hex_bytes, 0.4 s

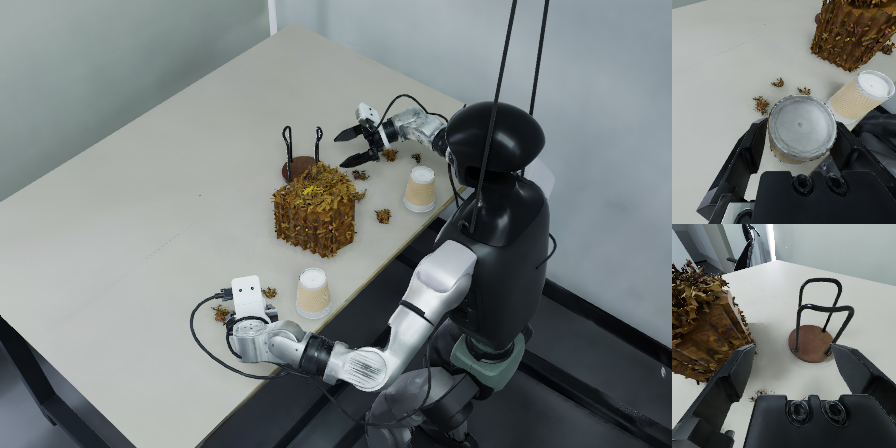R 17 1046 1190, -92 37 -13, -13 3 99, 82. L -148 1046 756, -13 60 79, 98 -2 18, 59. Camera 1145, 0 73 68, 100 0 0

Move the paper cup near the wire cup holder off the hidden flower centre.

80080080080080080000080D7F97FE8008008004FA
